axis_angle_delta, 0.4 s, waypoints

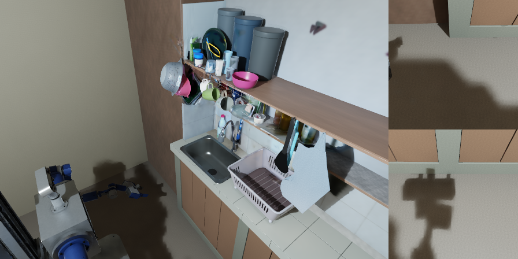R 576 -393 -721, 75 -1 -66, 1 -100 3, 86. L 566 385 -730, 73 0 -68, 1 -100 1, 86. Base. Head 0 -9. Camera 175 -906 765, 47 68 -56, 82 -57 0

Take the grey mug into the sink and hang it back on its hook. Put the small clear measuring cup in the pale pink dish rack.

right position: 0.0 0.0 5.7
left position: 0.0 0.0 5.7; rotation: 0.80 -0.46 -0.38 0.1
